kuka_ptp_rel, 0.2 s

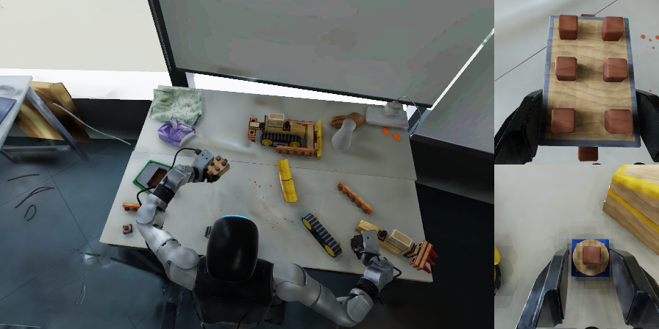R joints 24 -61 -29 21 35 18 56, 185 -420 19, 69 14 -71, 19 -98 -1, 30. L joints -72 61 -52 14 -68 51 -22, 400 132 98, 51 -46 -73, -66 -75 2, 64. Camera -153 -39 1107, 51 3 -86, 7 -100 0

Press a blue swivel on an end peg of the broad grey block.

R: PTP_REL {A1 0.23, A2 0.06, A3 -0.05, A4 -0.57, A5 0.15, A6 0.26, A7 -0.33}
R: GRIP(0.0)
L: PTP_REL {A1 -1.91, A2 1.05, A3 -1.93, A4 -2.72, A5 2.67, A6 -1.26, A7 -7.24}
L: GRIP(22.7)
